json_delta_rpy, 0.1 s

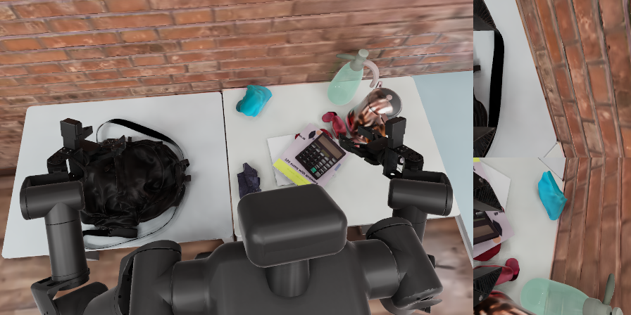R 407 -330 209, 75 30 -59, 31 -95 -8, 71. L 481 447 211, 76 -29 -58, -37 -93 -2, 108. Camera 22 79 1102, 35 -3 -94, -9 -100 0

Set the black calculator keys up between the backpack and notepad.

{"right": {"position": {"x": 1.6, "y": 0.7, "z": -9.7}, "rotation": {"roll": 2.8, "pitch": 1.8, "yaw": 2.5}, "grip": 0.47}}
